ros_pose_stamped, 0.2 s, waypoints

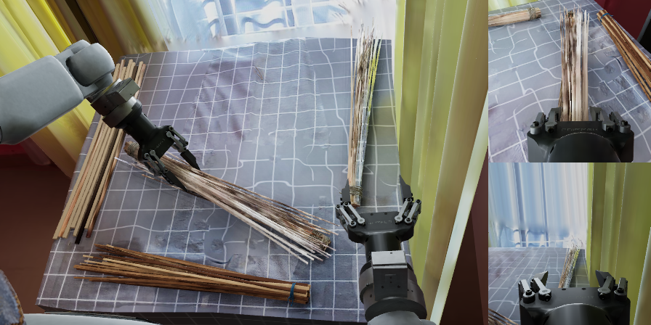R 438 -189 158, 97 8 -22, 8 -100 0, 78. L 521 175 39, -31 -53 -79, -90 43 6, 48. Camera -11 -189 858, 55 25 -79, 13 -97 -21
right_pose: {position: {x: 0.4380, y: -0.1887, z: 0.1582}, orientation: {x: -0.781, y: -0.031, z: -0.624, w: 0.026}}
right_gripper: {position: 0.0779}
left_pose: {position: {x: 0.5209, y: 0.1754, z: 0.0392}, orientation: {x: 0.514, y: -0.793, z: 0.148, w: 0.290}}
left_gripper: {position: 0.0485}

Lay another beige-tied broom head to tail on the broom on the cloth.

right_pose: {position: {x: 0.4380, y: -0.1886, z: 0.1582}, orientation: {x: -0.781, y: -0.032, z: -0.624, w: 0.027}}
right_gripper: {position: 0.0783}
left_pose: {position: {x: 0.5211, y: 0.1758, z: 0.0393}, orientation: {x: 0.514, y: -0.794, z: 0.149, w: 0.290}}
left_gripper: {position: 0.0719}
